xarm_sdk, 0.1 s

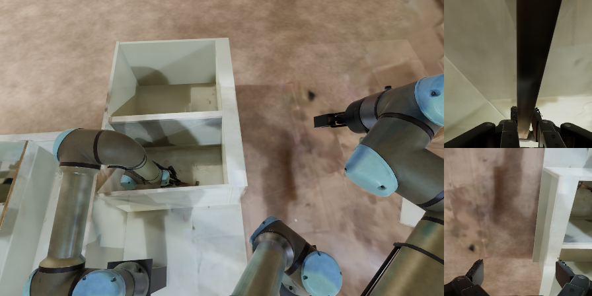R 374 -364 864, 44 2 -90, -1 100 1, 88. L 476 195 121, -27 -66 -70, 95 -29 -9, 20. Camera 62 -39 1402, 43 -3 -90, -8 -100 -1
right.set_servo_cartesian([373.8, -364.0, 863.6, 179.1, 26.2, -179.5])
right.set_gripper_position(850)
left.set_servo_cartesian([475.9, 194.7, 120.7, -172.4, 44.9, 78.5])
left.set_gripper_position(192)

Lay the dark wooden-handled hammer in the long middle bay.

left.set_servo_cartesian([488.8, 194.8, 185.8, -172.6, 44.9, 78.3])
left.set_gripper_position(4)
